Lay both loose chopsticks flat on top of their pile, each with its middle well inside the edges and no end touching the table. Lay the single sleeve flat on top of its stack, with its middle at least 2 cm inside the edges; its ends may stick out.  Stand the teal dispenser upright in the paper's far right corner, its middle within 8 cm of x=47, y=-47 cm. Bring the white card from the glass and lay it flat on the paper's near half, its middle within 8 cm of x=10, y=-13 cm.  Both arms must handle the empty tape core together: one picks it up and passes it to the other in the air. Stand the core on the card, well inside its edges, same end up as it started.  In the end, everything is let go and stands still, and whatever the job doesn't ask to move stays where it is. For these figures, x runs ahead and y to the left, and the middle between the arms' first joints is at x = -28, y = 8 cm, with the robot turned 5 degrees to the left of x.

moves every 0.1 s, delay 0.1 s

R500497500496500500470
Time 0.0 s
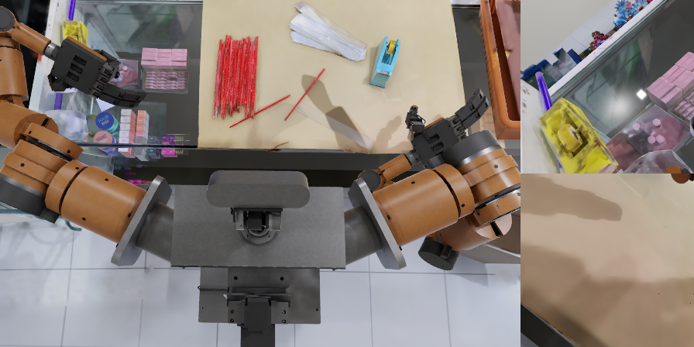C579 R632798358503564577400499504150e632788267 L367796393500582557600501499151e318756342

R500495500493501501470
R500489500486502502500
R499484501478502502500
R492481514478503504500e476509519
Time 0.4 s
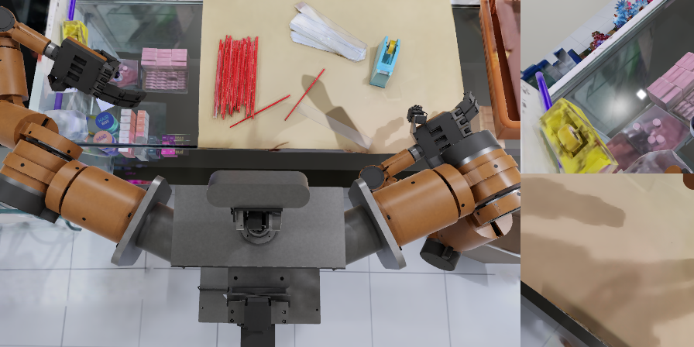C579 R632795358504578562400499507121e631788269 L367796393500582557600501499151e318756342

R484481527477505505500e457515546
R475484540482506505500
R468486551488506505500
R466489551487507505500
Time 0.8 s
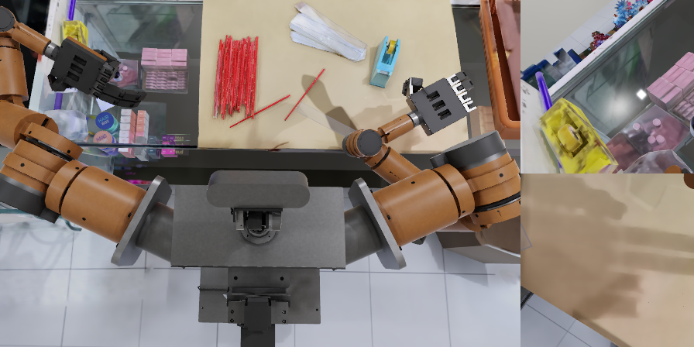C579 R625789372502595532401497516121e614791290 L367796393500582557600501499151e318756342

R464490550487507505500e454474582
R462491548486507504500e459463576
R463491548486507503500
R464493542487506503500
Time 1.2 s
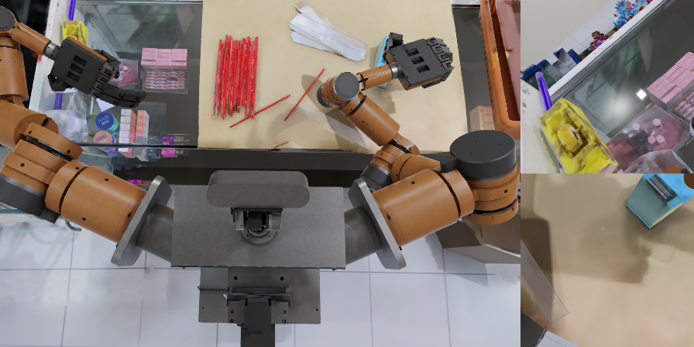C579 R609786394498599510404496528121e594779323 L367796393500582557600501499151e318756342

R466494536487506503500
R476496525491504502500
R487495514496502501500
R494498506
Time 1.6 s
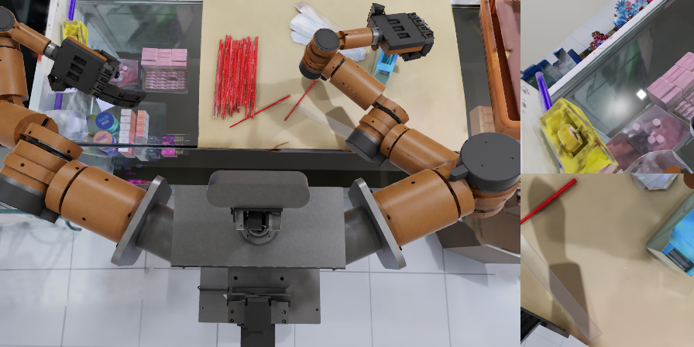C579 R598785407494600494407496536121e582760340 L367796393500582557600501499151e318756342

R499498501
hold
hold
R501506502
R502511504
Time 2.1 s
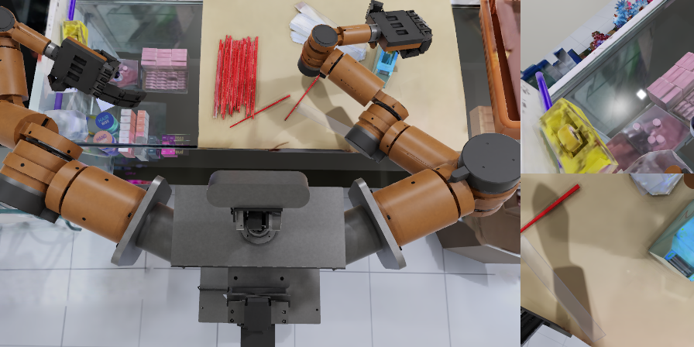C579 R597785408494600494407496536121e581758342 L367796393500582557600501499151e318756342

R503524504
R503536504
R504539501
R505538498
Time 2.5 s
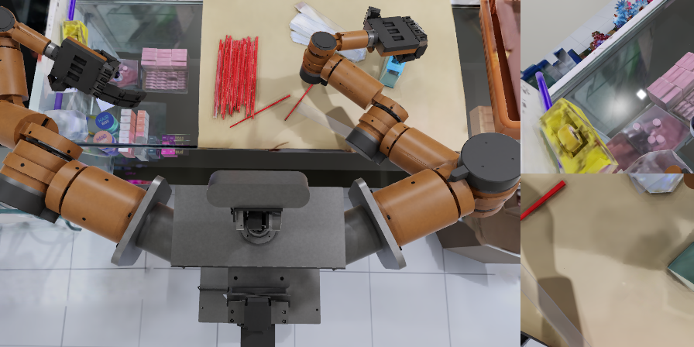C579 R598797410493600494407496536121e581759341 L367796393500582557600501499151e318756342

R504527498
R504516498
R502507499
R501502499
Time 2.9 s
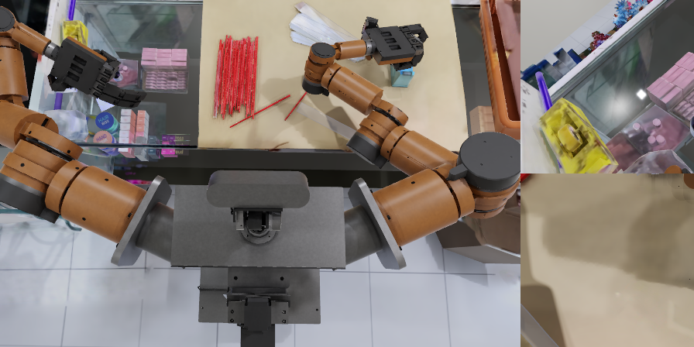C579 R600807410494600494407496536121e582762339 L367796393500582557600501499151e318756342

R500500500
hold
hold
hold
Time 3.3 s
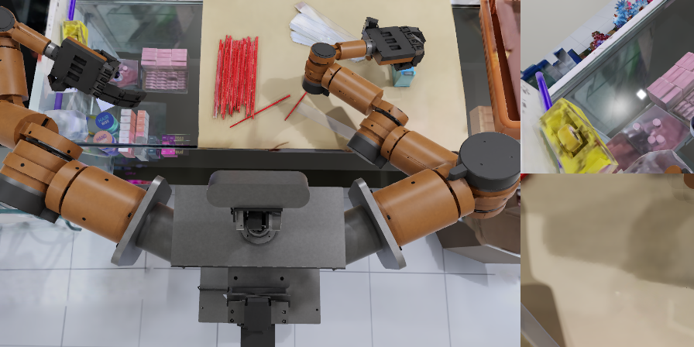C579 R600807410494600494407496536121e582762339 L367796393500582557600501499151e318756342

R500500500499500500460
R500500500499500500460
R500500500500500500460
R500500500500500500460
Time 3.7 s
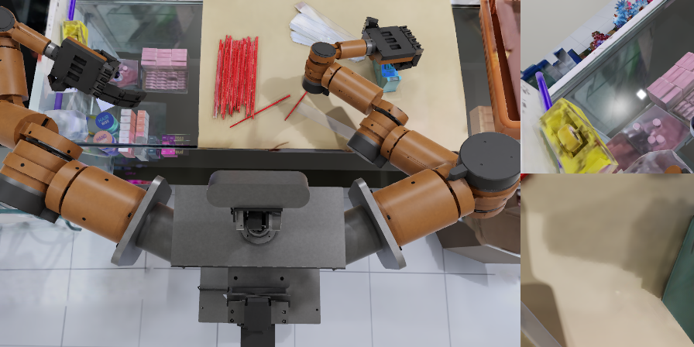C579 R600807410494600493407497536081e582761339 L367796393500582557600501499151e318756342

R500500500500500500487
hold
hold
hold
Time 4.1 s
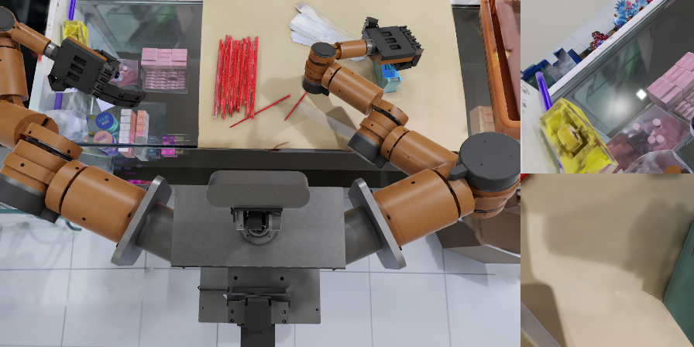C579 R600807410494600493407497536045e582762339 L367796393500582557600501499151e318756342

hold
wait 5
R500494500
R500488500
R500487500
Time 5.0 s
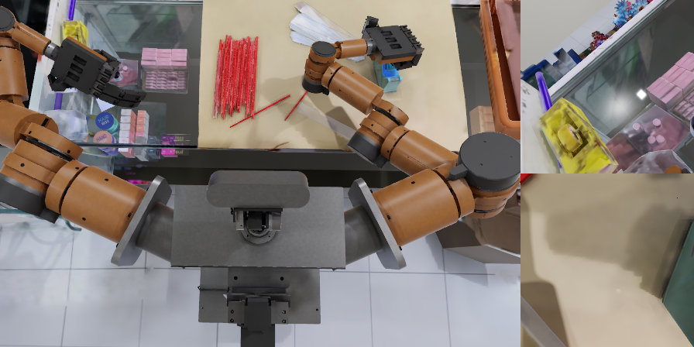C579 R600805410494600493407497536045e582762339 L367796393500582557600501499151e318756342

R500487500
R501493501
R501498501
hold
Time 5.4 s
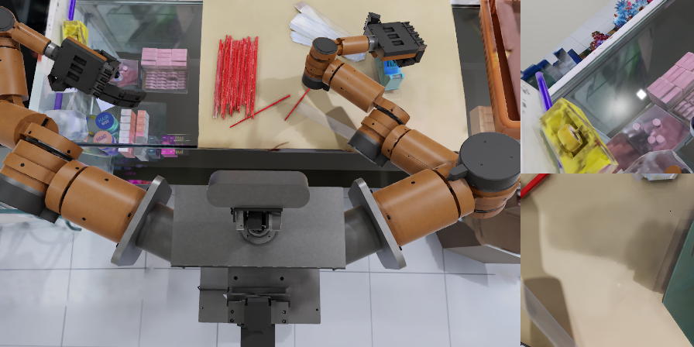C579 R600801410494600493407497536045e583761340 L367796393500582557600501499151e318756342

hold
hold
R505500506500499500500
R510500511500497500500
R520499523500493500500
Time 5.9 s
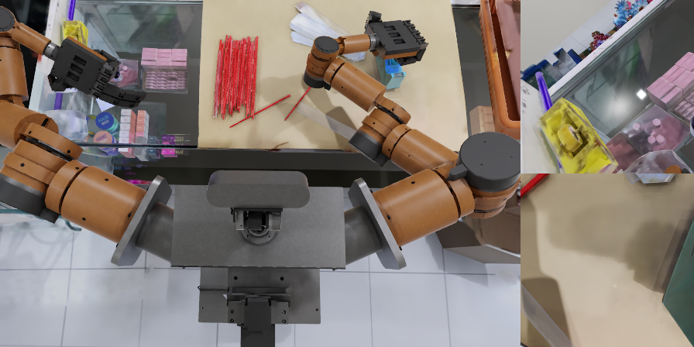C579 R601801411494600493406497534045e585762341 L367796393500582557600501499151e318756342

R528499533500490500500
R533499536501489500500
R535499538501488500500
R535499539500488499500
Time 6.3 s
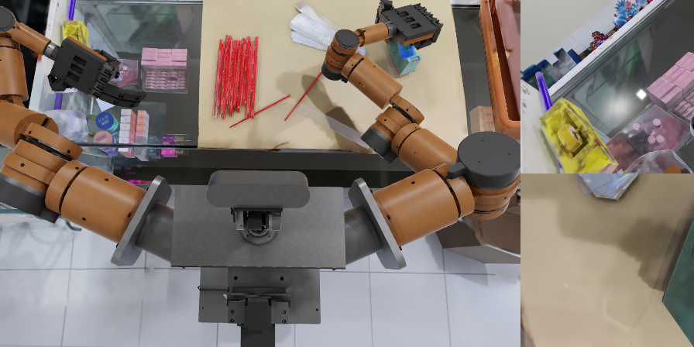C579 R614800426495600492402496518045e597765343 L367796393500582557600501499151e318756342

R535499539500489500500e537499510
R535499538500489500500e537497509
R537497539501488499500
R532502534500490500500
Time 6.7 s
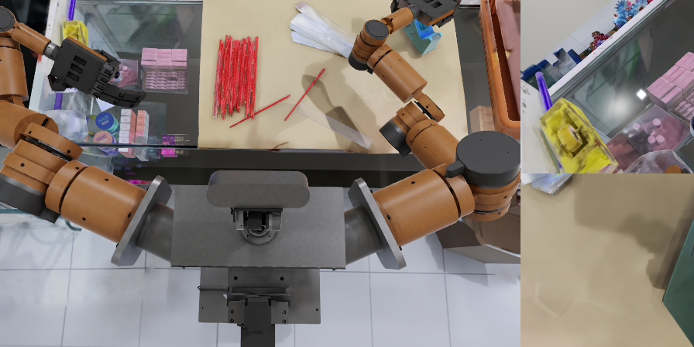C579 R629800444497600491400497499045e612766346 L367796393500582557600501499151e318756342

R529504529500492500500
R517508517500495500500
R506514504
R501513501
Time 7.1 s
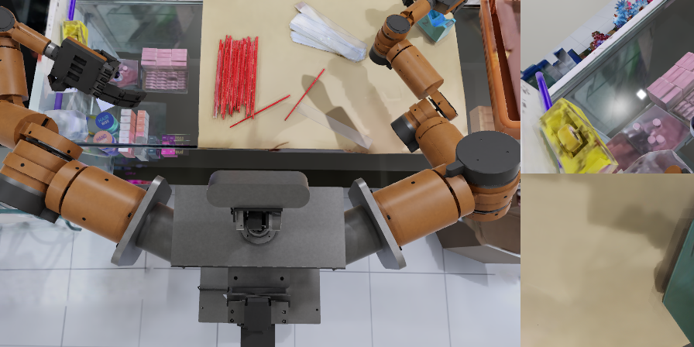C579 R638803453497600491401496489045e620765347 L367796393500582557600501499151e318756342

R500511500
R500506500
hold
hold
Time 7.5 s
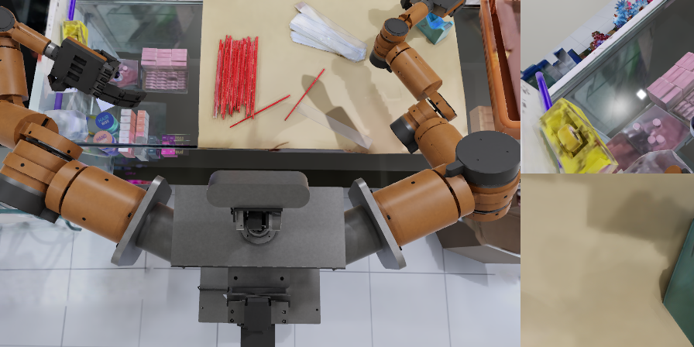C579 R639807454498600491401497489044e619765347 L367796393500582557600501499151e318756342

hold
R500500500500500500540
R500500500500500500540
R500500500500500500535
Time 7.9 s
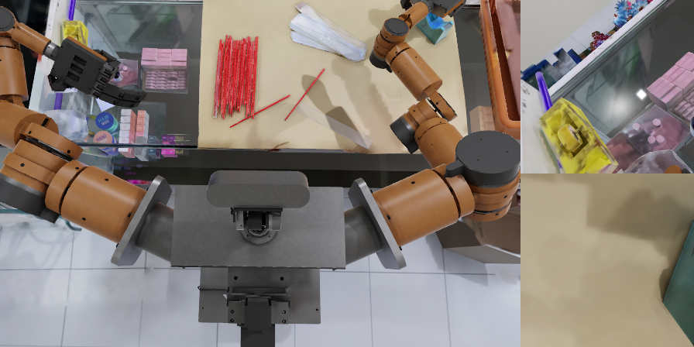C579 R639807454498600491401497488071e619765347 L367796393500582557600501499151e318756342

R500500500500500500524
R500500500500500500506
hold
hold
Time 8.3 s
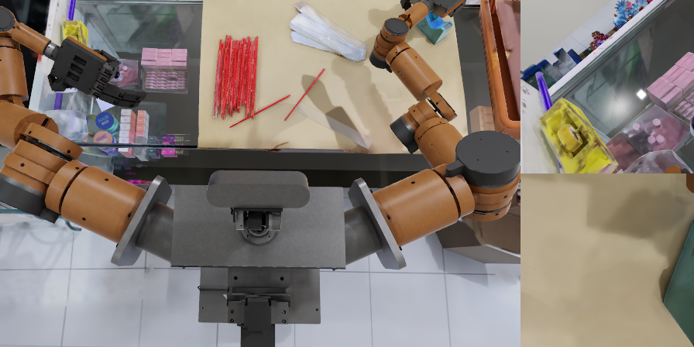C579 R639807454498600491401497488106e619765347 L367796393500582557600501499151e318756342

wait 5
R499493500
R499486499
R498469500
R496455500
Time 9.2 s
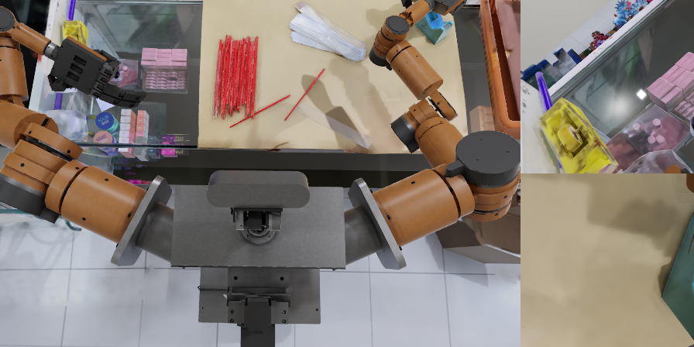C579 R638803453498600490401497488106e619765347 L367796393500582557600501499151e318756342

R486459490501497500500
R478467479502494500500
R470490467502490499500
R464508458501488498500
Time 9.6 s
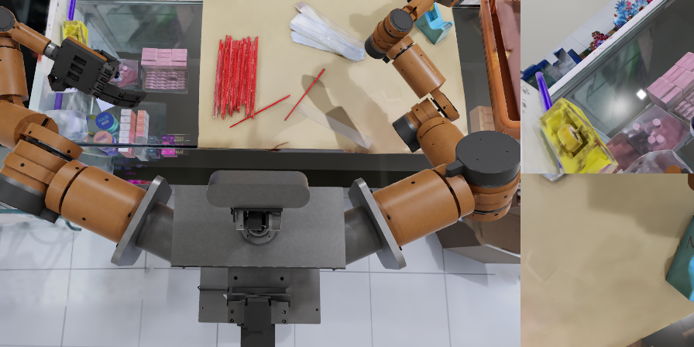C579 R631786446500600492402498481106e621767345 L367796393500582557600501499151e318756342

R463513455501488499500
R462513455501488499500
R462513454501488498500
R463512455501488498500
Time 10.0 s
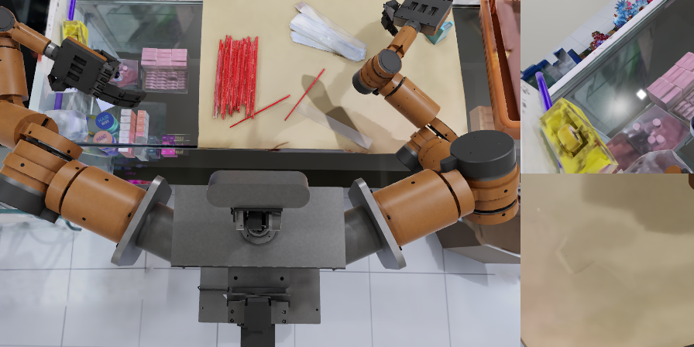C579 R613790427504600494407502463106e624779331 L367796393500582557600501499151e318756342

R463513454500489498500
R463512454500489499500
R462512454501489499500
R463512454501489498500
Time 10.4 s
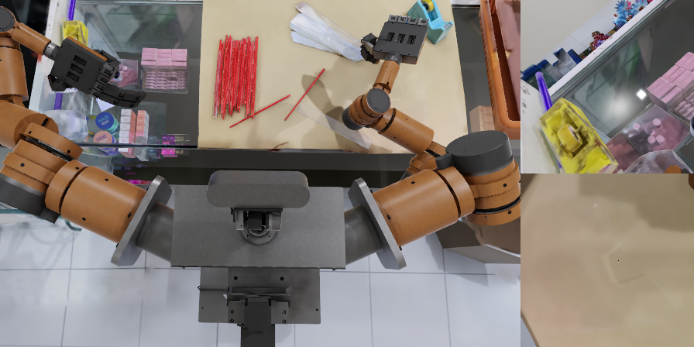C579 R596795407508600497415505448105e624786317 L367796393500582557600501499151e318756342

R463512454500489498500
R463511454500490499500
R464511453501490499500
R464511453501490498500e498503481
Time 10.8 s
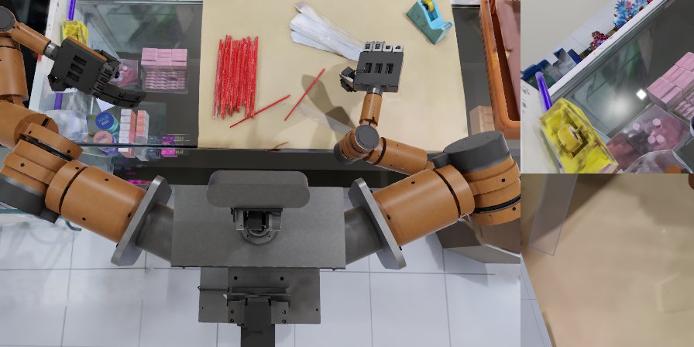C579 R579799387510599500425508435105e622790304 L367796393500582557600501499151e318756342

R465511453500490498500e496502484
R464510453501490498500
R467510457501491499500
R471509461500492499500
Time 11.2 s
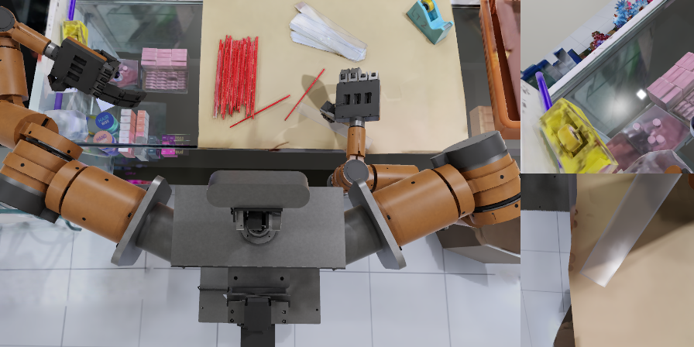C579 R563804367513599503436511424105e620791296 L367796393500582557600501499151e318756342

R481506473500494499500
R488504484500496499500e497500502
R495502493e497499506
hold
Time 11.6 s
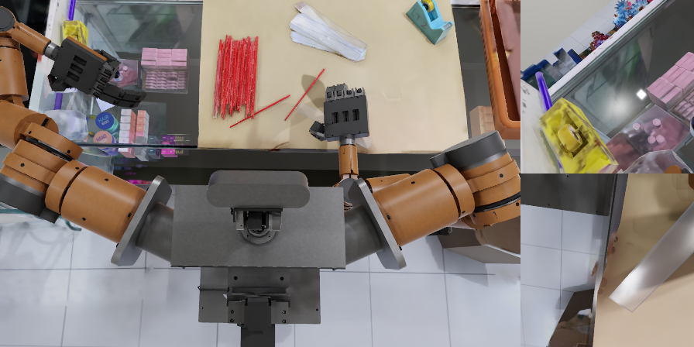C579 R555806357514599504442511419105e617791292 L367796393500582557600501499151e318756342

hold
hold
R502506497500501500460
R504512495500501500460
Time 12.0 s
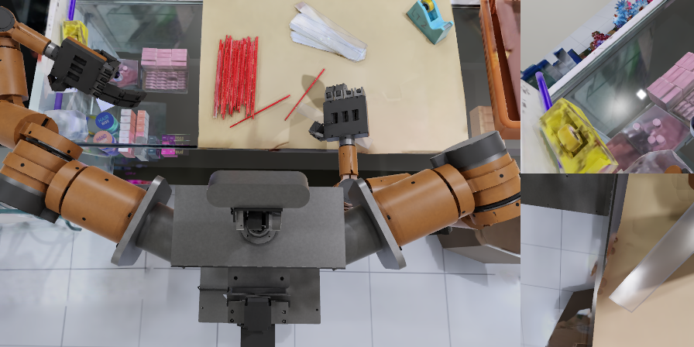C579 R555807357514599504442512419086e618791292 L367796393500582557600501499151e318756342

R504515496
R504515497500501500500
R502511498
R501508500e501499508
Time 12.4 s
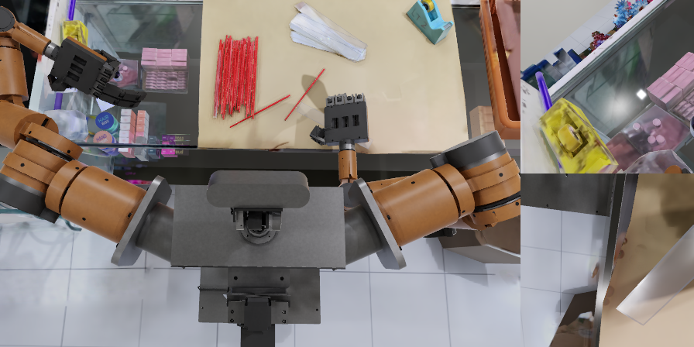C579 R557812355514599504441511420066e620791291 L367796393500582557600501499151e318756342

R500504500e501499509
hold
hold
hold
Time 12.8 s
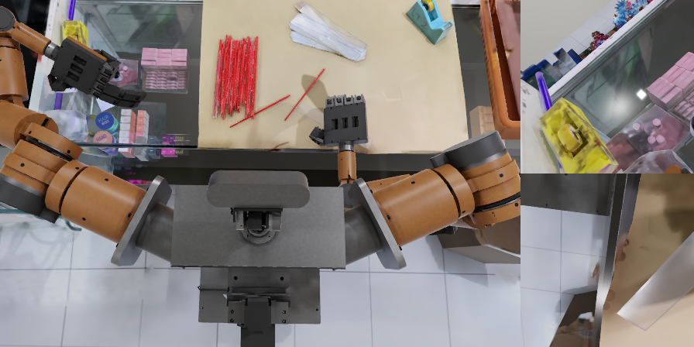C579 R557814355514599504441511420066e620791293 L367796393500582557600501499151e318756342

R500501500
R500502500
hold
hold
hold
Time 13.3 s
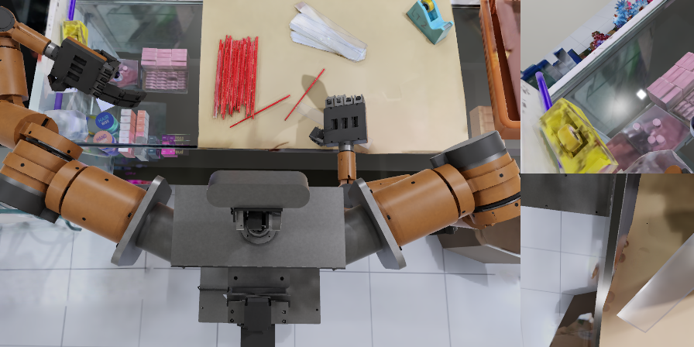C579 R556814355513599504441511420066e620791293 L367796393500582557600501499151e318756342

hold
R501501500500500500486
R501501500500500500486
R500500500
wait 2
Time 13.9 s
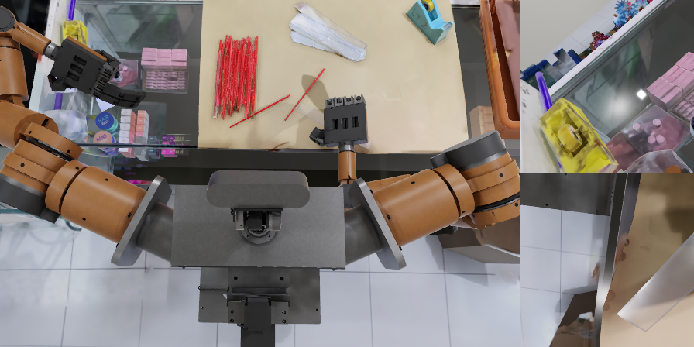C579 R557814355514599504441511420052e620791293 L367796393500582557600501499151e318756342

hold
hold
R500501500500500500492
R500502500500500500492
hold
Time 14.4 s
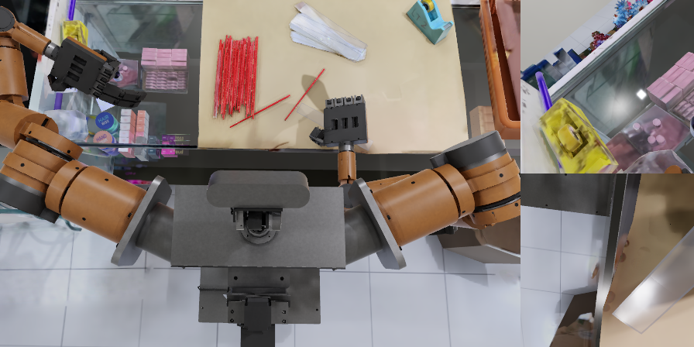C579 R556814355514599504441511420044e620791293 L367796393500582557600501499151e318756342

hold
hold
hold
R500502500500500500493
R500502500500500500493
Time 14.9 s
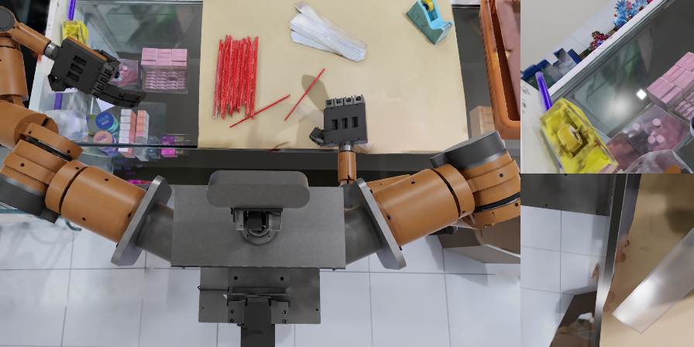C579 R556815355513599504441511420041e620791293 L367796393500582557600501499151e318756342

hold
hold
hold
hold
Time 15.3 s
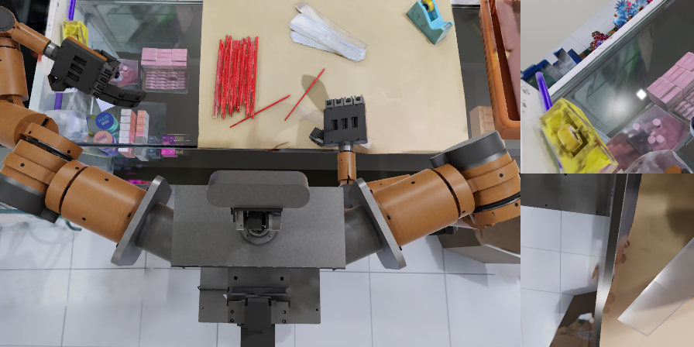C579 R556815355513599504441511420037e620791293 L367796393500582557600501499151e318756342

R500502500500500500491
R500503500500500500491
R500501499
hold
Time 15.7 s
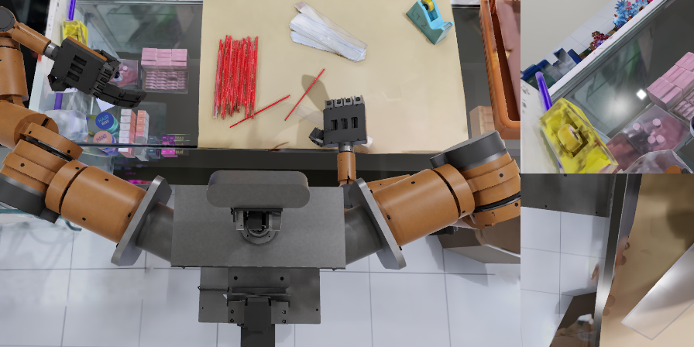C579 R556815355513599504441511420027e620791293 L367796393500582557600501499151e318756342

R500498499
R500497499
hold
hold
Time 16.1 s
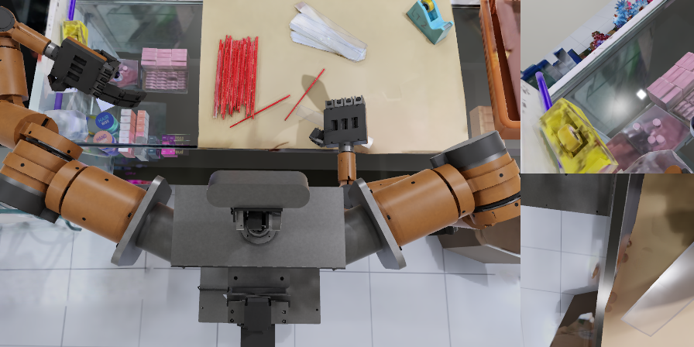C579 R556815354514599504441511420028e620791293 L367796393500582557600501499151e318756342

R500496500
R500491500
R499483500
R499477500
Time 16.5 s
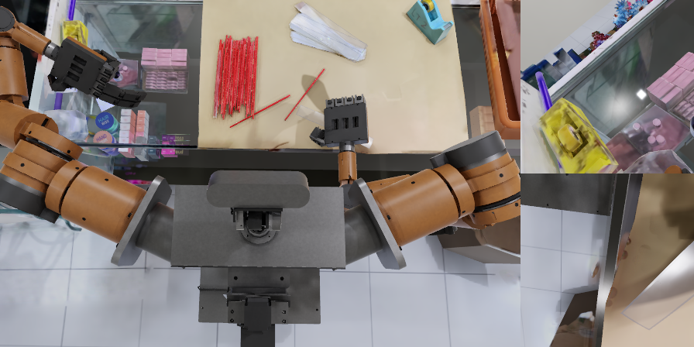C579 R557812354514599504441512420028e619791293 L367796393500582557600501499151e318756342

R499482500
R499488500e494499509
R500494500e496499508
R499498501
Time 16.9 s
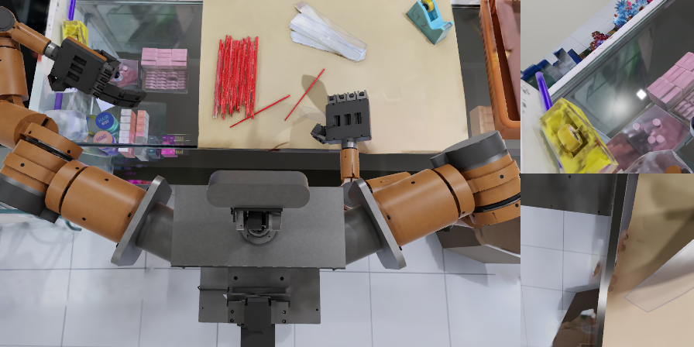C579 R556805354514599504441511420028e617791295 L367796393500582557600501499151e318756342

hold
hold
R500493500
R500486500
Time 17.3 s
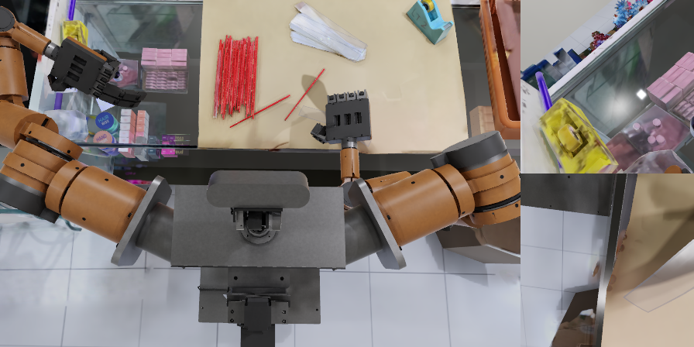C579 R556805354514599504441511420028e617791296 L367796393500582557600501499151e318756342

R498475507
R498465514
R496479531499501501500
R493497546
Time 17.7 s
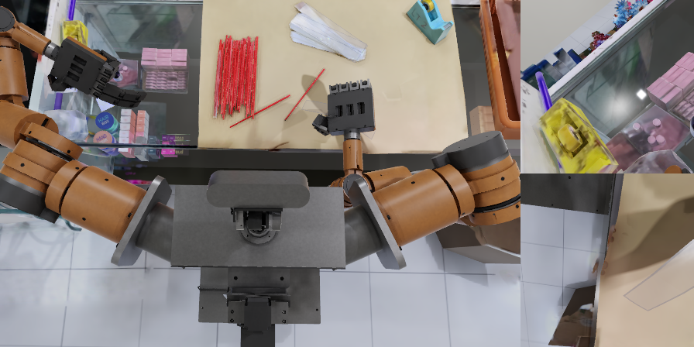C579 R556794360514599503441511420028e612790301 L367796393500582557600501499151e318756342

R495501550500502501500e499492535
R497502550e500490536
R496501551500501500500
R496501551499502500500
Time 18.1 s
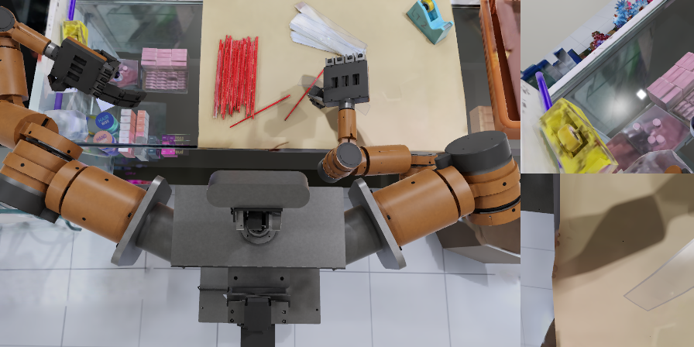C579 R554794381513599502439509421028e611786314 L367796393500582557600501499151e318756342

R496501550
R496502550500501501500
R496502550499502501500e498483529
R496502550e495481530
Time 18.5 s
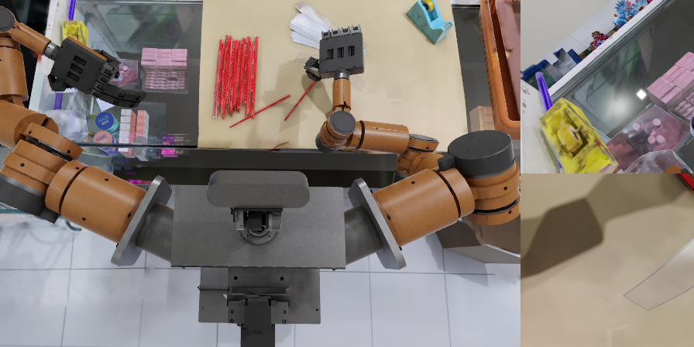C579 R552796401512599501438508422028e610782324 L367796393500582557600501499151e318756342

R496500551500501500500
R497501550
R496503548500502500500
R496504547
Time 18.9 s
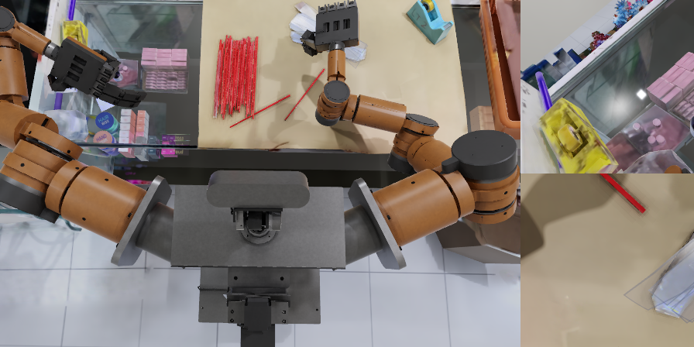C579 R550798426511599499436506423028e607773336 L367796393500582557600501499151e318756342

R497510535500501501500
R499516523
R499517512
R500517504
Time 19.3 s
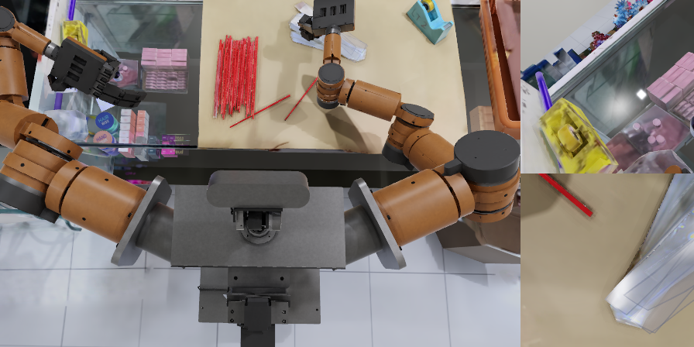C579 R549803440510600499435505424028e603769340 L367796393500582557600501499151e318756342

R500518501
R500517500
R500514500
R500513499
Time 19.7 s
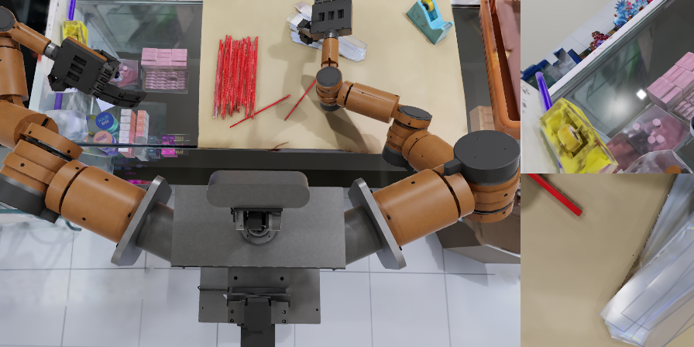C579 R549810440510600499435506424028e602769339 L367796393500582557600501499151e318756342

R500507499e500497502
Re500496504
hold
hold
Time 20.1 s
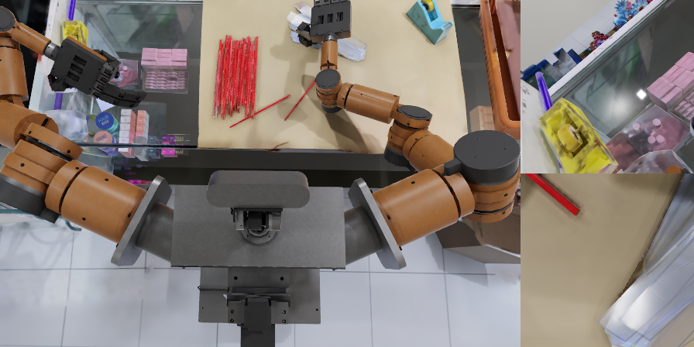C579 R549813440510599499435506424028e602769339 L367796393500582557600501499151e318756342

hold
hold
R500499500499500500529
R500498500499500500529
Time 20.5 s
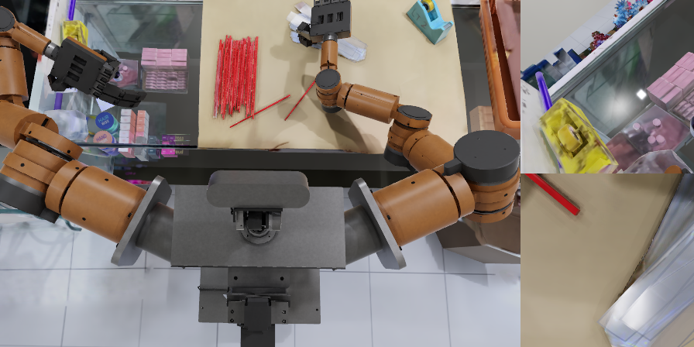C579 R549813440510599498435505424036e602769339 L367796393500582557600501499151e318756342

R500497501500501500510
R501497501
R500492500
R500487500
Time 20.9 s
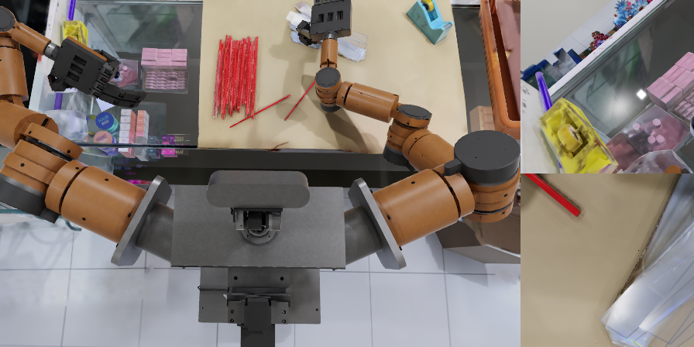C579 R549812440510599498435505425057e601769340 L367796393500582557600501499151e318756342

R500481500
R500476500
R499486500
R499497500
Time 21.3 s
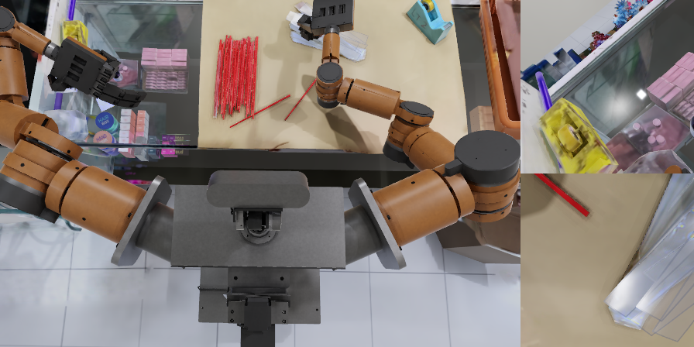C579 R550803440511599498435505425056e603767342 L367796393500582557600501499151e318756342

hold
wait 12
R505501499498502501505
R509502497496504502505
R518504493492508505500
